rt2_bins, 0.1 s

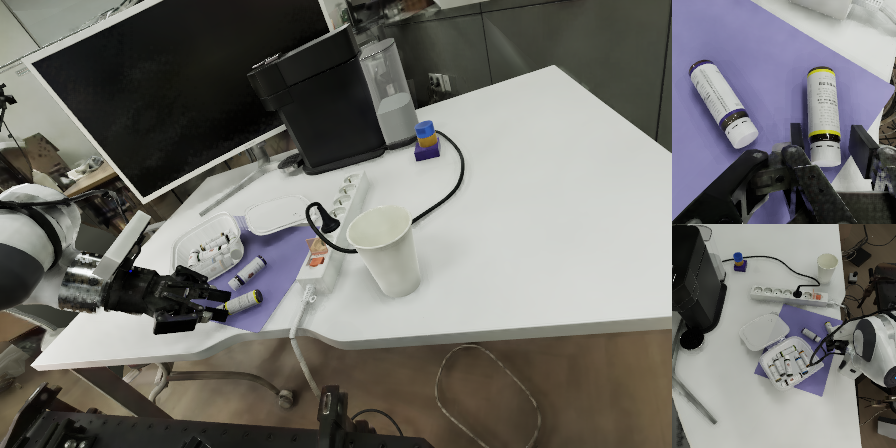R 347 4 26, 28 -65 -70, -92 -40 0, 41. Camera 38 -423 357, 76 40 -52, 22 -90 -38

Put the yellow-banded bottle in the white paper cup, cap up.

0 128 128 128 127 128 128 254
